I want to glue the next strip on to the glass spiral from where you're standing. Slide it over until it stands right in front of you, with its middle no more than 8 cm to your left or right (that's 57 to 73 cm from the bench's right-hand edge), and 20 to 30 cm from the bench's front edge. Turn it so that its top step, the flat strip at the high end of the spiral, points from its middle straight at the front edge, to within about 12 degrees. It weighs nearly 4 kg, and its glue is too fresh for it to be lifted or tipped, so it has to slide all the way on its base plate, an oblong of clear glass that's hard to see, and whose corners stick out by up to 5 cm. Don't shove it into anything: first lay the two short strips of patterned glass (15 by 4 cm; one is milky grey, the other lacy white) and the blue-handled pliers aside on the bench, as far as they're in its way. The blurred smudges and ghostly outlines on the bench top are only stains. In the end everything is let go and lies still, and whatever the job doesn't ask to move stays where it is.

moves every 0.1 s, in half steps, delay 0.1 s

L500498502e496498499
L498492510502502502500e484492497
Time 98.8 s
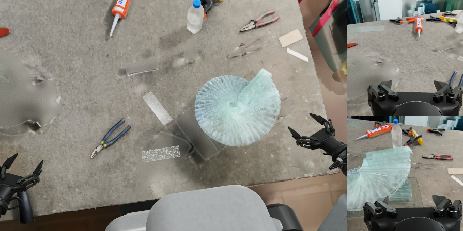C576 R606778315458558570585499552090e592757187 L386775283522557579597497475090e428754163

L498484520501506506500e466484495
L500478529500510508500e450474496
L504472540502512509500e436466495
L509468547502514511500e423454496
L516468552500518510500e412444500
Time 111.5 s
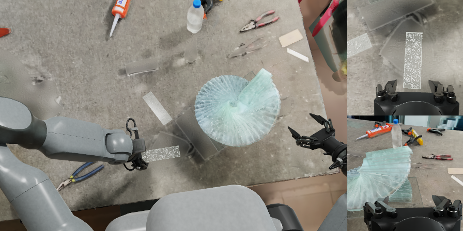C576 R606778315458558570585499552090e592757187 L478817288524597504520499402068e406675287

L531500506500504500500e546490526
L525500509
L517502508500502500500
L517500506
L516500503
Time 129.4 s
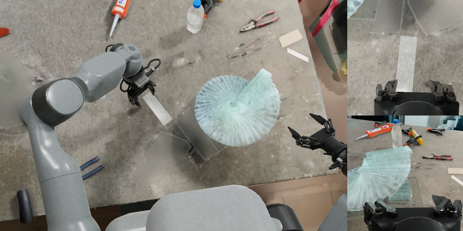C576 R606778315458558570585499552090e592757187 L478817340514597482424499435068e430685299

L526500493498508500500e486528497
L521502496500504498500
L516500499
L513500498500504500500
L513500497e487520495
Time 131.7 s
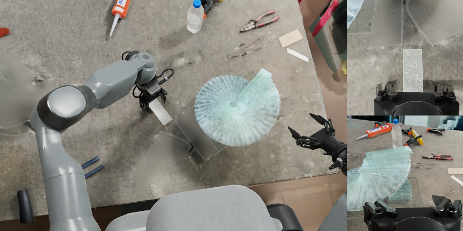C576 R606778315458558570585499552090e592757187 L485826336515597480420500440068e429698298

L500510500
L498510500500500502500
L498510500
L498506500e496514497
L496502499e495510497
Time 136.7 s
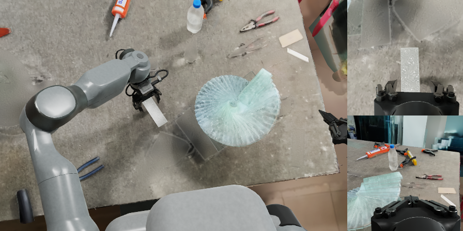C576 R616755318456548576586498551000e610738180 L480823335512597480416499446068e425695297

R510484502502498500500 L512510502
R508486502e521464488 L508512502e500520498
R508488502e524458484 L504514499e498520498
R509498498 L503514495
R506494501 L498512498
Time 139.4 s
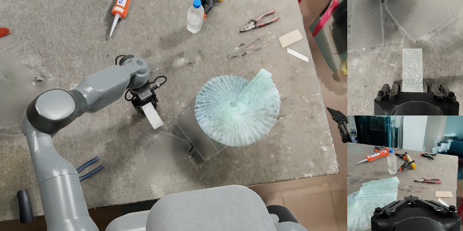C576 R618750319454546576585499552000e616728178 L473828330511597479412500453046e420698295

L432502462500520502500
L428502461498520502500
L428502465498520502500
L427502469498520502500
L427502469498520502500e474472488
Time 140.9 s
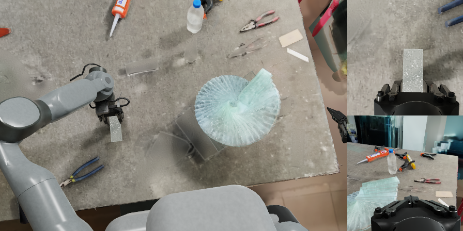C576 R618750319454546576585499552000e616728178 L443828320504597477401501486045e404689287

hold
L486498499
L472496498500502500500
L455498499504504501500
L449498498504504501500e487478491
L446498495504504503500e493474494
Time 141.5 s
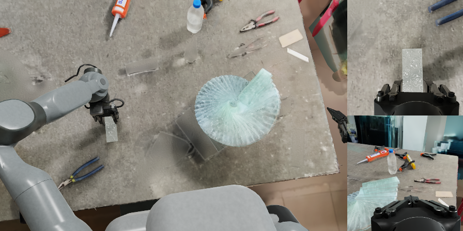C576 R618750319454546576585499552000e616728178 L437828319504597478401501488045e402688286

L441498498503506505500
L468498497
L472498498502500500500
L471498500504502501500e504478501
L465498499e507476504
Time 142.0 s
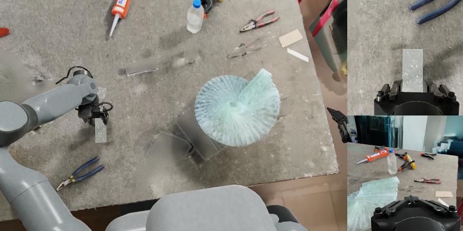C576 R618750319454546576585499552000e616728178 L426828318501598480400500491045e400684284

L476498499
L482498500502502500500
L481498502
L482498500e514482509
L487498502502502500500e523478515
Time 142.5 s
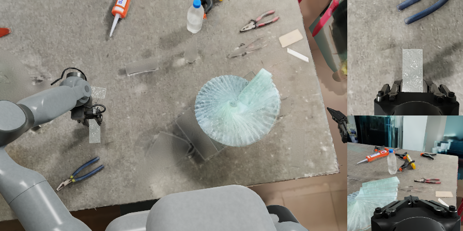C576 R618750319454546576585499552000e616728178 L423828318502598481400500493045e400682284

L483498505
L484498501
L488498500
L487498502e518486510
L491498502e520486512
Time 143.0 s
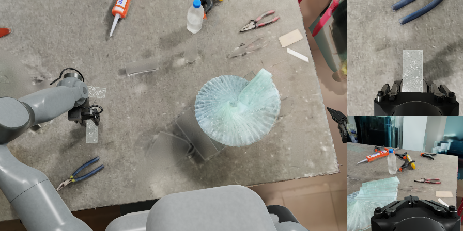C576 R618750319454546576585499552000e616728178 L420828318501598482400500494045e403679286

L493498505
L495498503
L497498504
L497498504
hold
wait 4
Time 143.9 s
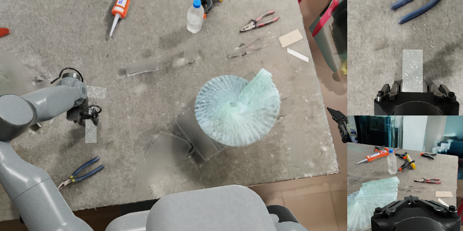C576 R618750319454546576585499552000e617728179 L419827318500598482400499494045e405678287

R495500503e502500502
R481500514502492500500e513500515
R457502530502482500500e530498533
R438504544502474500500e546494554
R419504555502466498500e557490571
R406506558503460496500e565484589
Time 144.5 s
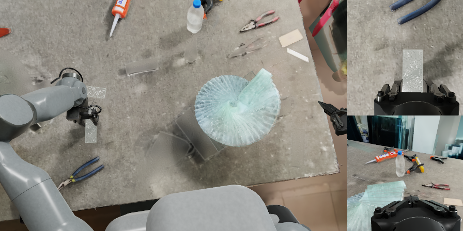C576 R608750326443545569576497565000e624726188 L419827318500598482400499494045e405678287

R394508558501454494500e568474604
R391512555500450492500e570462618
R392516547500448488500e568448628
R398520538497446483500e560432635
R413526527494446478500e551418641
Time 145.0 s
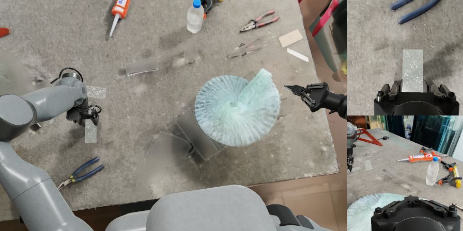C576 R580755338422551537538491592000e639713218 L419827318500598482400499494045e405678287

R432526521495448473500e538402641
R458528516494452468500e524390633
R483526511493454464500e508378628
R512520511494458460500e494368617
R538512512495464456500e479366602
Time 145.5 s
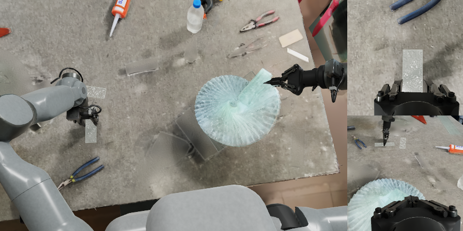C576 R574760341429571507500490600000e643690245 L419827318500598482400499494045e405678287

R559504512495470456500e468364587
R581486515497474454500e457364571
R592468521499478455500e449372557
R594458519499482457500e446384544
R592450519500488461500e445398531
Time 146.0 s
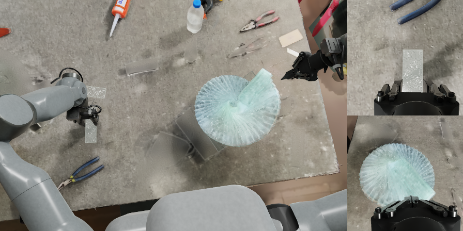C576 R594756344462592491474499597000e634659262 L419827318500598482400499494045e405678287

R585448515501490465500e449412520
R571450513500494471500e456430514
R553458509501496478500e465448509
R534474505500498488500e479468504
R516488499e492486500
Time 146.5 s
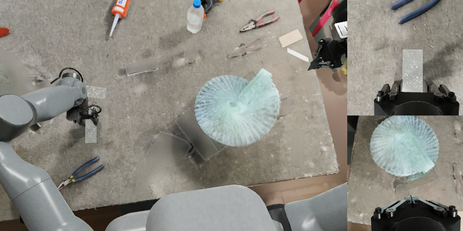C576 R607747347480597491470503595000e625645266 L419827318500598482400499494045e405678287

R507498497
hold
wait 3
R493530496500492500500 L500500500500500502509
R484558497500482500500 L500500500500500502509
R485550493498486500500 L500500500500502500507
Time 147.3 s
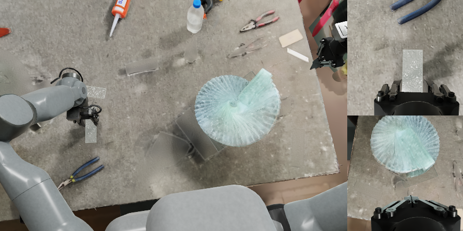C576 R606752347481598490464503593000e624645267 L419827318500598482400499494052e405677287

R483552494498486500500e484502527 L502492502e520484510
R480562500500482500500e483504533 L502484502e526476513
R482572490496480497500 L499480504
R480574490496480499500 L500480502
R475572495498480500500 L502476502
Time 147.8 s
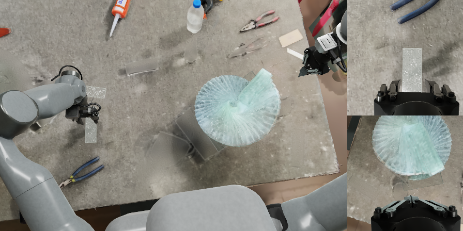C576 R602768346483598487450503586000e621648275 L419823320500598482400499494054e409672288

R477570493498480500500 L501474504e523470507
R473570490498482500500 L505472513502506498500e529468510
R471572492498486500500 L508470522502510498500
R477552491498492502500 L507480518502508498500
R476538489498496502500e502522511 L509488524502510498500
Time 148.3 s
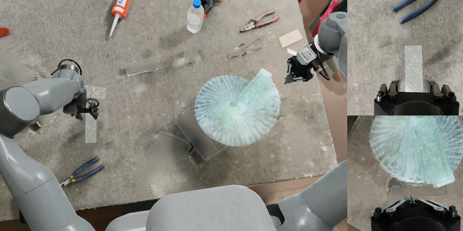C576 R597783345485598484440504580000e619652282 L420817323501599484400500499054e412668289

R469534492500496500500e502518509 L516490532503516496500e524494511
R460522494500494502500 L523490539505518495500e530494514
R462508496500492502500 L517492536505516497500
R461500502500494500500 L515492536505516497500
R451498502502494502500 L519494537505516497500
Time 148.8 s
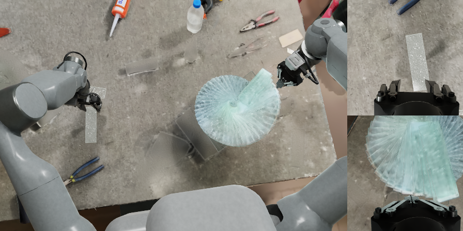C576 R591787344488598483437506578000e616654286 L424815333502599488401504514054e417667291

R426496501501492504500 L526496534505516495500
R407496495501490506500 L526496532505518495500e526500512
R396498491501488506500 L525496530505516497500e528498512
R394498488499488506500 L519496526504516499500
R420498490499490506500 L512498519504510499500
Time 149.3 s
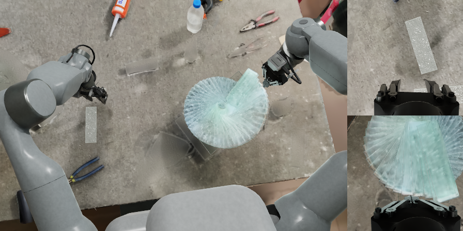C576 R575786344489598483433505574000e611652290 L429813340504600492404506528054e421667293

R422498490499490506500 L519498518503510496500
R418500489499490504500 L523498519503514496500
R424500491499492504500 L519498518504510499500
R413498486499490506500 L521498517504510499500
R411500486499488504500 L525498519503514496500
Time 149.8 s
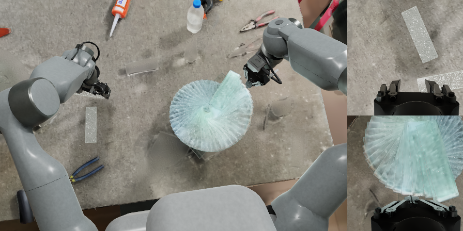C576 R563787343490598483429505570000e604651294 L432812344504600494407506536054e423667294

R425498489499490504500 L523498517503510496500
R417498487497488505500 L519500516504510499500
R415500487497486505500 L523500517504514499500
R427500489499490506500 L524500513503512496500
R421498488499490506500 L523500515503510496500
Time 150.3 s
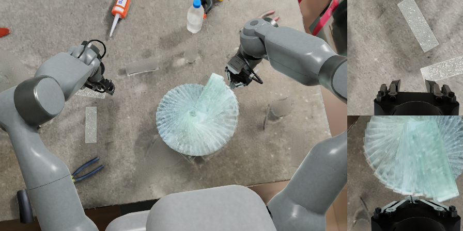C576 R548786342491598482424505564000e596650299 L438811349506600497412507546054e425667295

R415500487499488504500 L523500517504512499500
R423500488499488504500 L522500513502510498500
R417498485499486506500 L524498511502512498500
R415498487497486504500 L525500515504514499500
R427498489497488504500 L524500511503510496500e492508500
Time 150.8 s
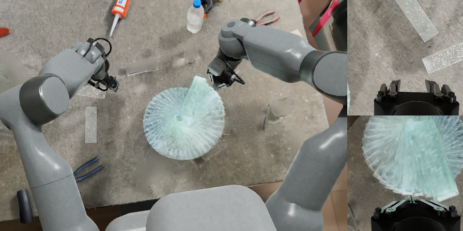C576 R535787341494598481418506558000e587650303 L442811353507600500417506555054e427668296

R421498486499488506500 L524500511503512496500e488510500
R421500486499486506500 L530500514505514497500
R421500488499486506500 L539498518507516497500
R425500487497488505500 L538500516507518497500
R469492500497494504500 L534500513504518499500
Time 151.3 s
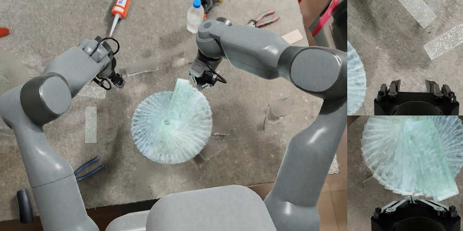C576 R521786341494598480413505550000e580650306 L449810357509599503425505566054e427669296

R509484514 L534500511504516499500e496512501
R544482505500506502500 L534500511507516497500e488512500
R567484493502512500500 L531502508505512497500
R561490482502512498500 L526502503502510498500
R546496463502512498500 L526502503502510498500
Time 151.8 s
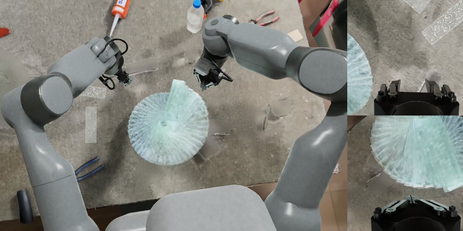C576 R530783340493598480415504553000e584648303 L455809360511599506434502575054e428670296

R538500444502512498500 L524502505504512499500e488512500
R540502433500512498500 L525502505504512499500e484514499
R525500458500506500500 L520502502502506498500
R517500457500506500500 L520502500502506498500
R518504442502510500500 L522502501502510498500
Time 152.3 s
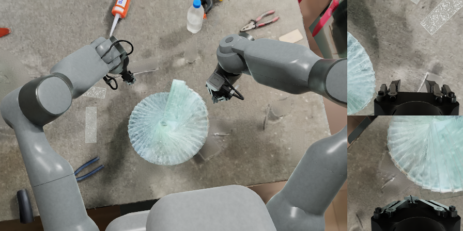C576 R537784328493598483420505560000e593644297 L459809362512599509440500580054e427672296

R520506422500512500500 L526502501502512498500e494512501
R512502451500508500500 L518502500502506500500e486514499
R504502452500506500500 L516502499502504498500
R500504441502510498500 L520502500502508498500
R498508418500512498500 L523504499502510498500
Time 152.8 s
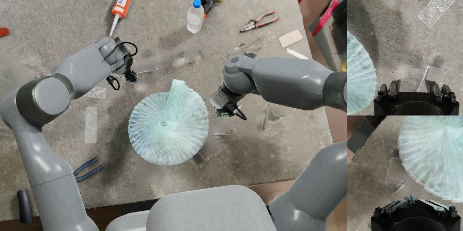C576 R539785312493599485427505568000e599642292 L463809364513599511446498584054e425673296

R498504449 L517504497500506500500
R492504451500506500500 L515504497500506500500e488514498
R483506443502510500500 L517502497502508500500e484516497
R478510420500510500500 L521502498502506498500
R484504450 L515502497
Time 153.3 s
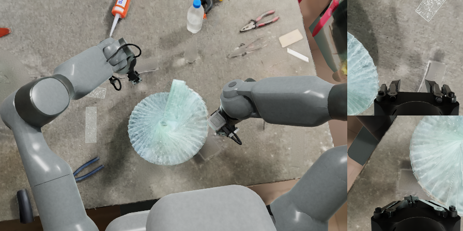C576 R537787300493599487433505574000e600642291 L466808364513598512451496587054e425675296

R477506452500504500500 L513504497500504498500
R466510448502508500500 L515504499502506498500
R458512428500508500500 L517504497502506500500
R473508452 L513504497e490514498
R466508456498504500500e452494525 L509502496e484516497
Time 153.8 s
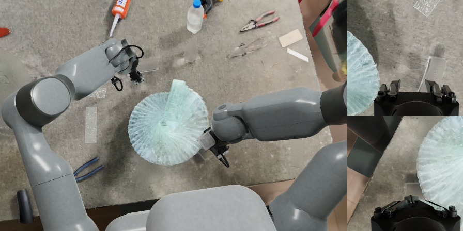C576 R530789287492599489439504579000e595644295 L468809364513598513454494589054e425675296

R457512461500508500500e432492531 L507504495
R458512455500504498500 L507502495
R469510461500504498500 L505504495
R468508469e437492520 L505502495
R470508476500502500500e426480513 L505502497
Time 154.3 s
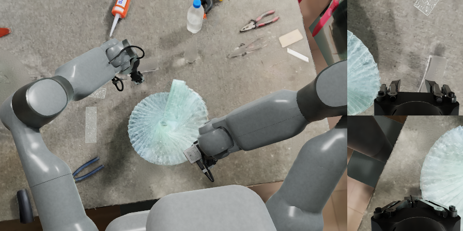C576 R521791279491599489444504583000e585644300 L468809364514598513454495589054e423677296

R482508488503502496500
R486506489 Le490510498
R482504488e447480499 Le488510498
R486504491500502502500e442472494
R496504499
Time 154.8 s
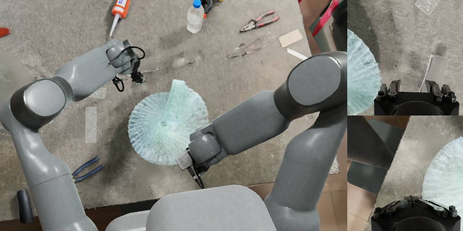C576 R517793276492599490446504584000e572641302 L469809364514598513454495589054e422678296

R496502497
R491502494500500498500
R489502494e467492499
R489502496502500500500e470490498
hold
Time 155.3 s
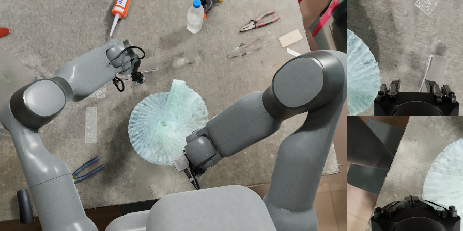C576 R515793276492599491447503585000e566639302 L469809364514598513454495589054e422678296

hold
hold
hold
R507508506500498500500 L506510483500498500460
R514514513500494500500 L513522468500494500460
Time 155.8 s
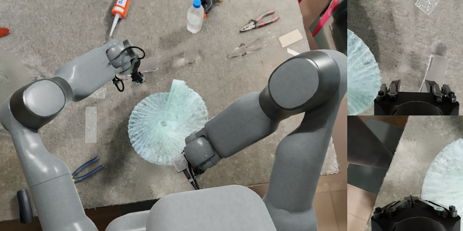C576 R515794276492599492446503584000e565639302 L469809364513598514453494588044e421679295

R517520516498492500500 L523532450498492498460
R517522518500492500500 L528534442498492498476
R512522519500494500500 L525532446498494500490
R509520516498496500500 L524530452498496500500e505506503
R503516517500496500500 L518524463e507502504
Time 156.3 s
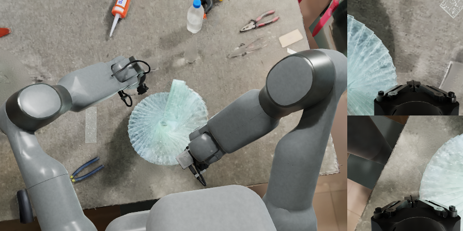C576 R518798280493599490440503580000e565641303 L474817352514598514447495585000e419682295

R501514516e510520512 L511520467500498500500
R494510519e514518511 L512514472
R485504521498500500500 L515512466498498500500
R493500523500494502500 L505506475498494500500
R506500522502488502500 L493506476498490500500
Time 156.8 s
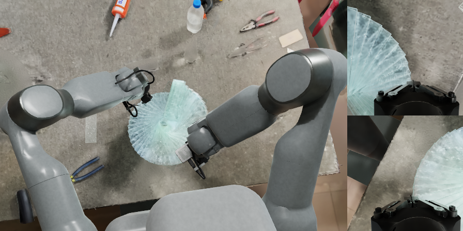C576 R518800284494599489436504577000e567643304 L475820347512598516443494582000e418682294

R515500526502488500500 L486508471498488500500e493492496
R517500528502490500500e529504500 L486510471498488500500e495490497
R517500528504488499500e529506500 L483508466493488503500
R518502530505486497500 L485506464491484504500
R519502537507482495500 L481506461491480506500
